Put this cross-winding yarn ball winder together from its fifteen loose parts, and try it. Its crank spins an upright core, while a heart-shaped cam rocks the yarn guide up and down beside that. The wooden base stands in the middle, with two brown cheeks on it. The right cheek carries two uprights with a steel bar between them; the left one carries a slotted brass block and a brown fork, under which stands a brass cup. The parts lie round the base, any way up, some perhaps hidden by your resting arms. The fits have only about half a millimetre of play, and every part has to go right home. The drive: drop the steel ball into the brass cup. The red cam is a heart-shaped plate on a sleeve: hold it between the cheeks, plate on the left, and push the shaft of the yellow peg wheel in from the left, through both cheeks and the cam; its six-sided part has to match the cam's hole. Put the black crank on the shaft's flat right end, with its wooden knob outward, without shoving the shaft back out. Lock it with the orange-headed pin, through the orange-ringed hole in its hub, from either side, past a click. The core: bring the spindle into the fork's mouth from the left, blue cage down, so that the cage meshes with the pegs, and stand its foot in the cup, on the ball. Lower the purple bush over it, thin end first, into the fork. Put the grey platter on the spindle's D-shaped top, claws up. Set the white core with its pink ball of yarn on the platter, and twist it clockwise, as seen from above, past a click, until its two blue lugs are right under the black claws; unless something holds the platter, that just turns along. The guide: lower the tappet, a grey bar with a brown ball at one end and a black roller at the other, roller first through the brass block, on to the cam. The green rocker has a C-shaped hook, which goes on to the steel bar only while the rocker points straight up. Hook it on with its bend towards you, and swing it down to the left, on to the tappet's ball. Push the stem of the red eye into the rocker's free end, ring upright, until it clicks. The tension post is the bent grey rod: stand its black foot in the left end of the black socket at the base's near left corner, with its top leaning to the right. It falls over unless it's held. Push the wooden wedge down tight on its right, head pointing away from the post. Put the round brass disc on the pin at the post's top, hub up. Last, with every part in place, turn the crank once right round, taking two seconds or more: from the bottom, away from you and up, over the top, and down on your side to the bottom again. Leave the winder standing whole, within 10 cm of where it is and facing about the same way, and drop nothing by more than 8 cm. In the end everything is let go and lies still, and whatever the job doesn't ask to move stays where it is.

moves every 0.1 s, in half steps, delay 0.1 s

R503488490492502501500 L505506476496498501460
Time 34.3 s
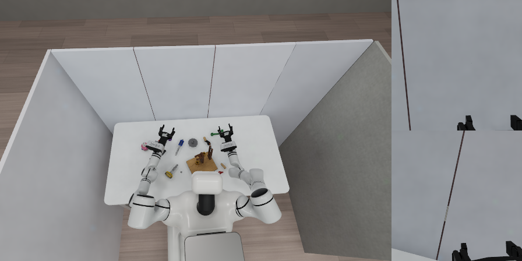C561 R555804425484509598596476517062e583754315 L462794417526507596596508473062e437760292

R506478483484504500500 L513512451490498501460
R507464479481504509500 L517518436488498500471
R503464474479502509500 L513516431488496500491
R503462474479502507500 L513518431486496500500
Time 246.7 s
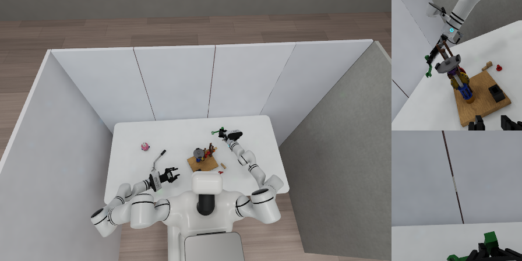C561 R550810421469546583595514528010e596754306 L479813347575543550529546416032e405739271

R491448475528484484491
R490450472528484484491
R490450472528484484491
R492452473528484484491
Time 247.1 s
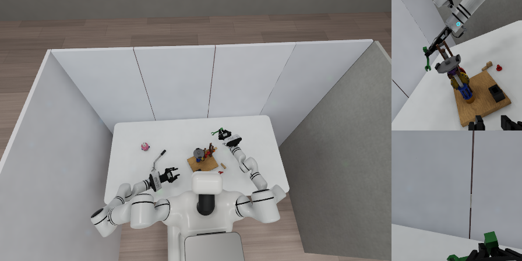C561 R548801416464534587592497539010e597756297 L479813347575543550529546416032e405739271

R491450475530482484491
R492450473528484484491
R494452473529484482491
R492450473529484482491
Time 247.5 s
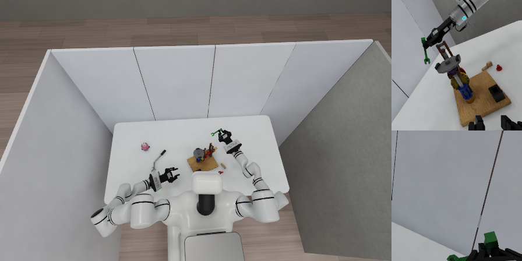C561 R545791411457521588584476548010e599757290 L479813347575543550529546416032e405739271

R496452473529484482491
R494450473529484482491
R496450473529484482491e505498480
R494450473529484482491e504498484
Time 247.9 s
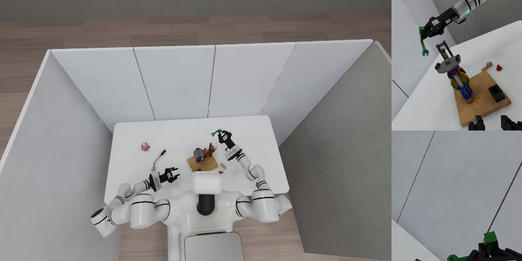C561 R542781404448509585573454550010e601756286 L479813347575543550529546416032e405739271

R497448475531484482491
R494452473529482482491
R496460473527482481491
R496468473525480479491
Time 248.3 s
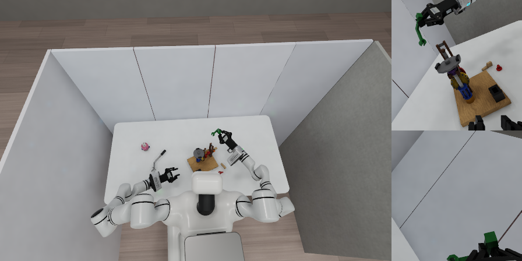C561 R540771398438499578559435547010e604754285 L479813347575543550529546416032e405739271

R495472475525478479491
R493480477521476479491
R493490477519474480491
R493498475517470480491
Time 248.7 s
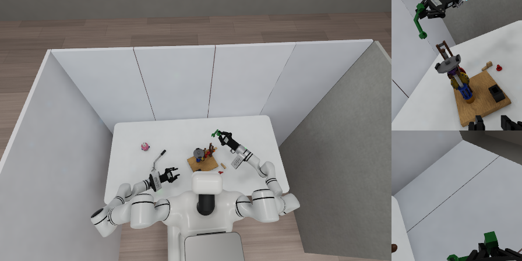C561 R538766392425497566541420543010e609751289 L479813347575543550529546416032e405739271

R495506477513470478491
R495510479511470477491
R493512477511468479491
R493512477511470479491
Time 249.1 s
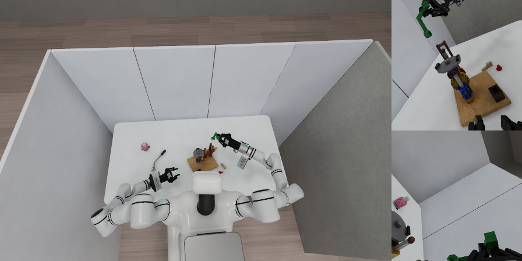C561 R536767386411505545516410541010e613744300 L479813347575543550529546416032e405739271

R494512481509472479491
R498508488506482487491
R499504492506486489491
R496508487506484489491
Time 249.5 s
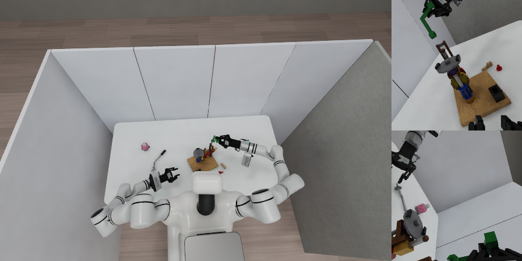C561 R535769383406512532501408538010e613740308 L479813347575543550529546416032e405739271

R495504489506482489491
R499506490505486491491
R499504492505488491491
R497508490506486489491
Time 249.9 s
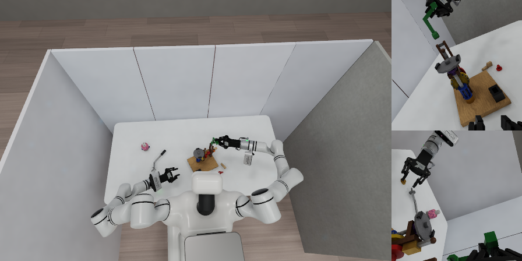C561 R534770380404518523491406534010e613737313 L479813347575543550529546416032e405739271

R499502494505490493491
hold
hold
hold
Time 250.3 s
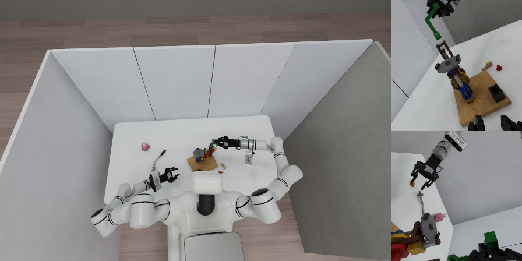C561 R533770379404521518485406531010e611735316 L479813347575543550529546416032e405739271

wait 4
R500504500502498502491
R498506500505496507491
R496506501503498508491
R497506504501498508491
R499508504
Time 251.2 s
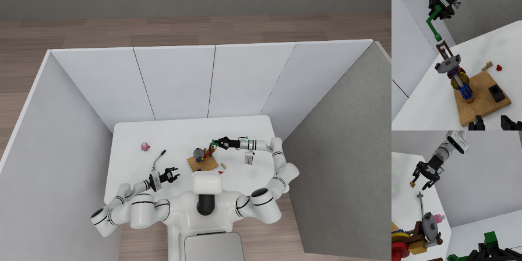C561 R533772379403517515488405528010e608736319 L479813347575543550529546416032e405739271

R497510504
R498512502
R498512500
R498514500
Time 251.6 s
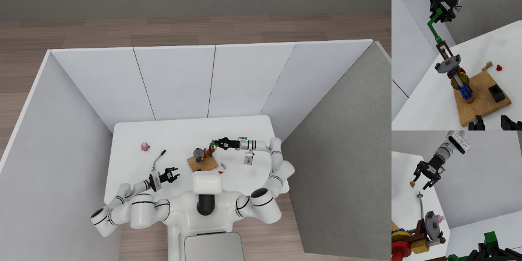C561 R533774379402516515489405528010e605737322 L479813347575543550529546416032e405739271

R498518500
R498512500
R498512500e494504501
R498514500e489504505
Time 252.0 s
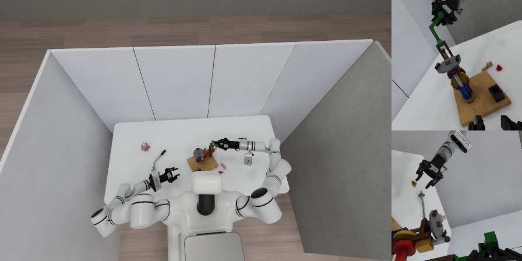C561 R533777379402516515489404527010e601737324 L479813347575543550529546416032e405739271

R498510500e494504501
Re503504494
Re507504491
Re507504491
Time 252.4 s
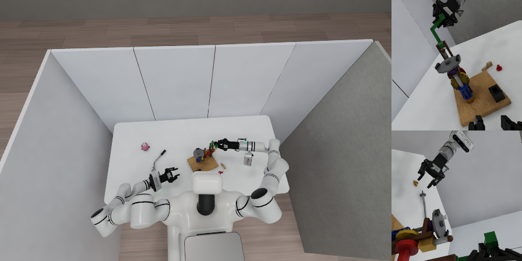C561 R533778379402516515489405528010e600738325 L479813347575543550529546416032e405739271

Re507502491
R494502497505502493491e542506461
R493502495508502483491e565502440
R489502490516500474491
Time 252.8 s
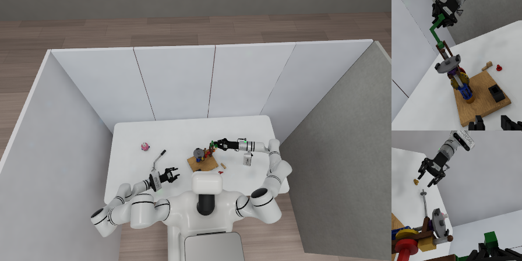C561 R532778379403519517486405527010e604738321 L479813347575543550529546416032e405739271

R485504488518498468491
R485504488518498468491
R485506488518498468491
R485508488518498468491
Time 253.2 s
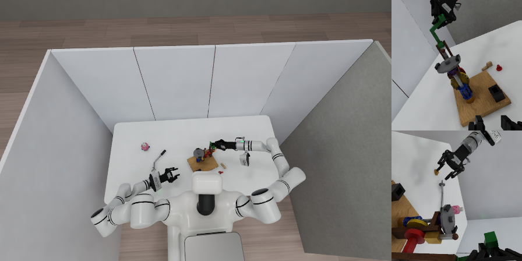C561 R529779377410539520463408514010e616732312 L479813347575543550529546416032e405739271

R485508488518498468491
R485510488518500468491
R487510488518498468491
R487512488518496468491
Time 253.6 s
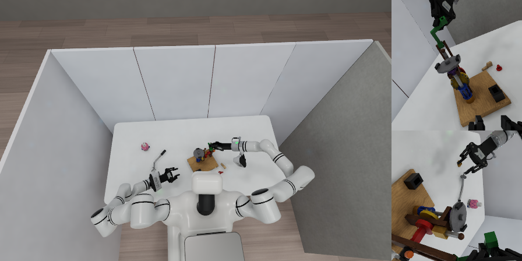C561 R526780376420554526446416505010e621724312 L479813347575543550529546416032e405739271

R489514488518496468491
R489514488518496468491
R491514489518496468491
R493516489518494468491
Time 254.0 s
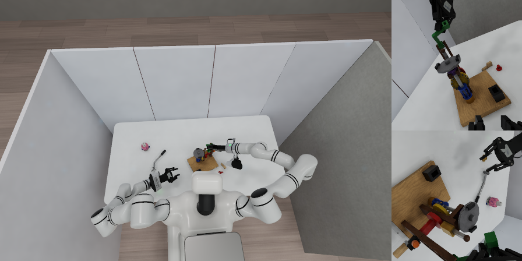C561 R524783375433567533428430496010e621710319 L479813347575543550529546416032e405739271

R493518489519494466491
R493518491519496466491
R493518491516498468491
R495518491516498468491
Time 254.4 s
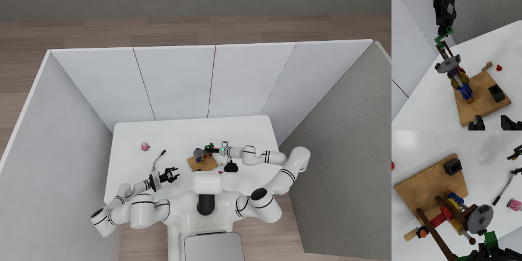C561 R522786373449576541414450486010e615709327 L479813347575543550529546416032e405739271

R497518494514496470491
R499512494509498481491
R499512496508498483491
R501516496511498477491
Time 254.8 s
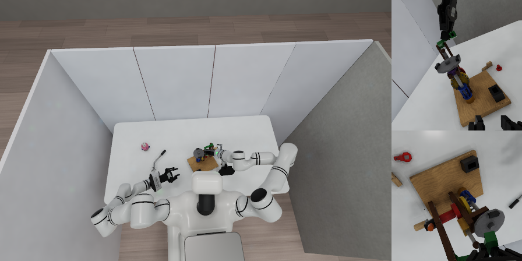C561 R521788373462579548407467480010e605714334 L479813347575543550529546416032e405739271

R501514496509498479491
R501514496509498481491e450500528
R501514496509500481491
R503510496506498487491
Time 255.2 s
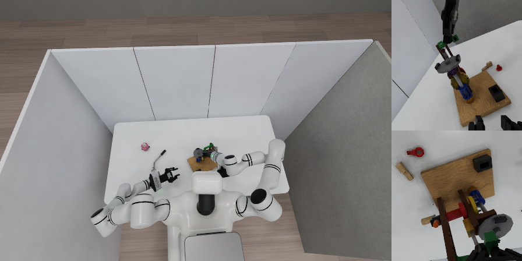C561 R521791372473580554404482478010e596716339 L479813347575543550529546416032e405739271

R502506498
R502502498
hold
hold
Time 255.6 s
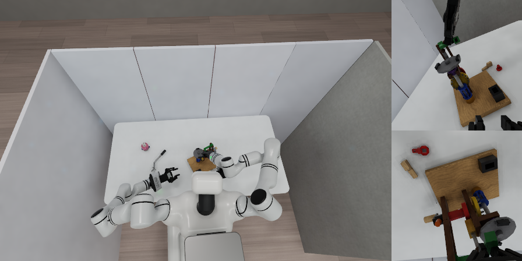C561 R521791372475580555404486477010e592716341 L479813347575543550529546416032e405739271

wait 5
R502502500500500500524
R502502500500500500524
R500500500500500500519
hold
R498498502
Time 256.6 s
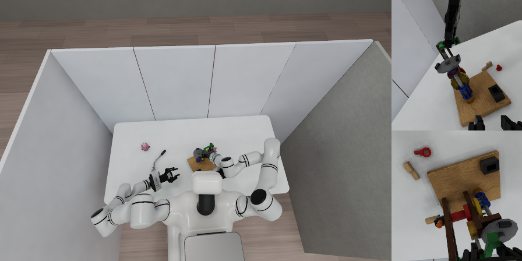C561 R521792372476580555404487477033e592716341 L479813347575543550529546416032e405739271

R498498502
R498498502
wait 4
R503486494
R506474489
R503462492
R501456496
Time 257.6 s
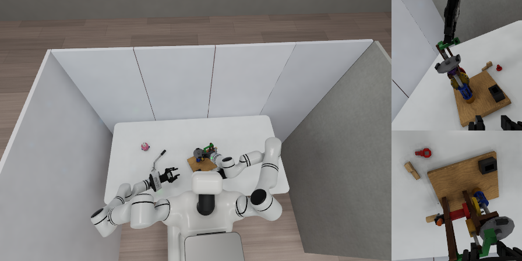C561 R522789370476580554404486477033e593714341 L479813347575543550529546416032e405739271

R506454499497510504500
R513458496491518505500
R519458494489526505500
R521458495487530506500
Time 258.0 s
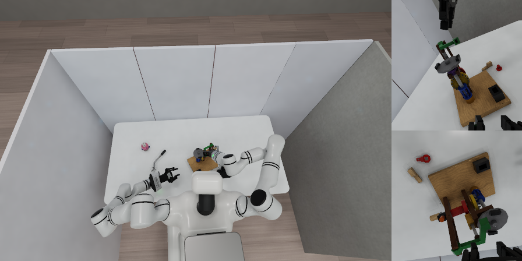C561 R525780368480583552402483491033e592707342 L479813347575543550529546416032e405739271

R521468493487530506500
R523476497487534506500
R525494493485534506500
R525506495485534506500e504492499
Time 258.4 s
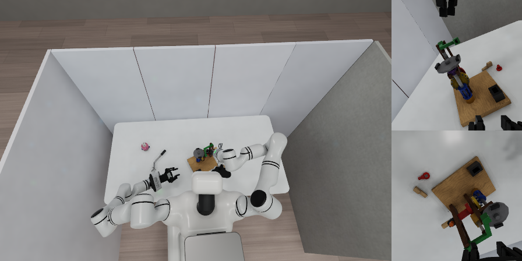C561 R529776366487588547403479513033e591704343 L479813347575543550529546416032e405739271

R528524490483532506500e506502497
R525534491483532506500
R528550486481534506500
R526558485481534506500
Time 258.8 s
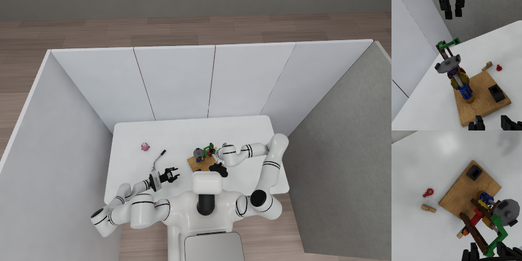C561 R534782364493592537412477541033e593707342 L479813347575543550529546416032e405739271

R528560484481534506500
R526560483483534506500
R526562483483532506500
R527562481481532506500
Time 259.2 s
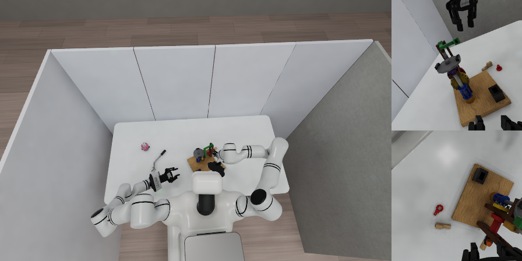C561 R539792362496596529424479561033e596713340 L479813347575543550529546416032e405739271

R528560484481534506500
R526560483481534506500e514524484
R526560483481534506500e514524484
R526560483481534506500
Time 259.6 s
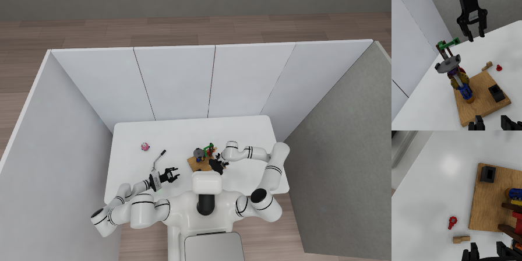C561 R544804360497599517442484580033e599719336 L479813347575543550529546416032e405739271

R526562483481536506500
R524556483483532506500
R516536488488520502500
R512530489490516503500
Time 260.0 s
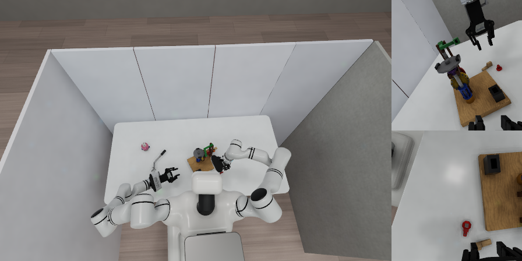C561 R549814357496600506462492592033e602725332 L479813347575543550529546416032e405739271

R510530489492516503500
R513530490492516503500
R507524491492514503500
R505516493494510501500
